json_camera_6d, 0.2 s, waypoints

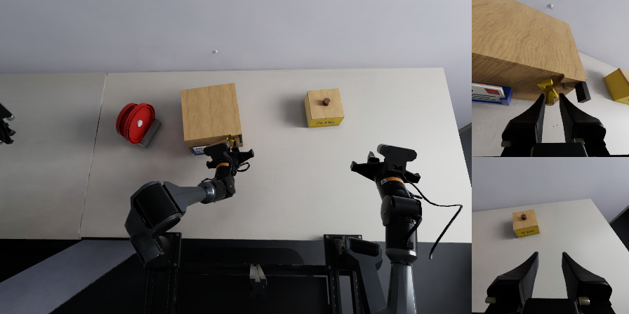R 395 2 795, 20 -51 84, 97 19 -12, 36. L -13 -39 997, 10 -64 76, 91 -24 -32, 22. Camera 1031, -5 -30 -95
{"right": {"position": [0.395, 0.002, 0.795], "rotation": [0.101, -0.841, -0.532, 0.974, 0.193, -0.121], "gripper": 0.036}, "left": {"position": [-0.013, -0.039, 0.997], "rotation": [-0.393, -0.729, -0.561, 0.914, -0.245, -0.323], "gripper": 0.022}}

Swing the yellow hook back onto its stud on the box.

{"right": {"position": [0.395, 0.002, 0.795], "rotation": [0.099, -0.842, -0.530, 0.974, 0.193, -0.123], "gripper": 0.037}, "left": {"position": [-0.004, -0.038, 0.993], "rotation": [-0.292, -0.760, -0.581, 0.956, -0.207, -0.209], "gripper": 0.022}}
